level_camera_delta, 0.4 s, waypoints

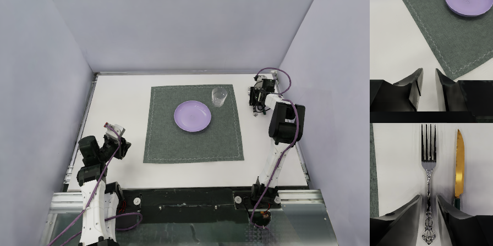R 393 937 700, -3 74 67, 100 0 3, 25. L -256 816 378, 43 43 80, 88 -1 -47, 25. Camera 957, 0 86 51, 100 0 0

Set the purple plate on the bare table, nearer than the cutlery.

R484431482501500500501 L500499500500500501500
